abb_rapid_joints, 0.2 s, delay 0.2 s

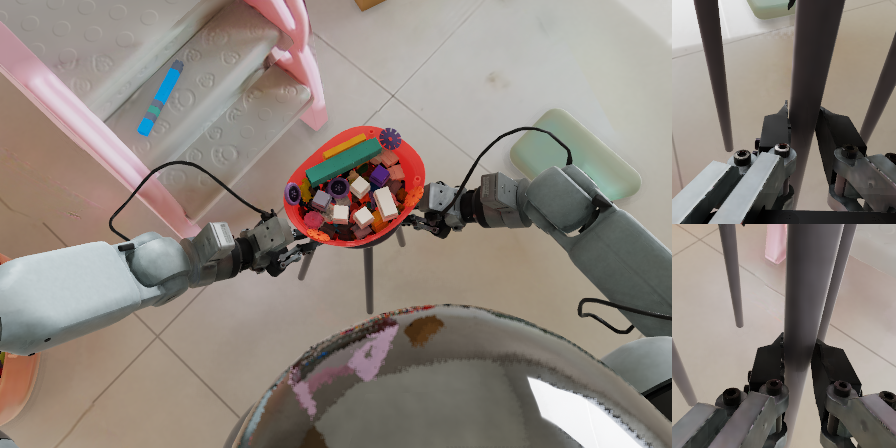R joints -80 46 28 104 9 -7 -48, 364 -182 282, 40 69 -60, 88 -46 6, 15. L joints 155 60 -69 -92 -67 -21 12, 367 -57 287, 0 -83 -56, -100 0 0, 16. Camera 119 14 1236, 26 -11 -96, -37 -93 0
T_ROB_R: MoveAbsJ [-80.5,46.1,27.8,103.6,9.3,-7.5,-48.4], vmax, fine, tool0;
T_ROB_R: g_MoveTo 14.6;
T_ROB_L: MoveAbsJ [154.5,59.5,-68.6,-91.8,-67.1,-21.4,12.4], vmax, fine, tool0;
T_ROB_L: g_MoveTo 15.9;

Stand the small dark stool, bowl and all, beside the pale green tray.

T_ROB_R: MoveAbsJ [-76.9,42.1,30.3,94.9,12.7,-0.6,-55.2], vmax, fine, tool0;
T_ROB_R: g_MoveTo 0.0;
T_ROB_L: MoveAbsJ [156.2,66.2,-72.4,-90.5,-71.1,-17.1,7.6], vmax, fine, tool0;
T_ROB_L: g_MoveTo 0.0;
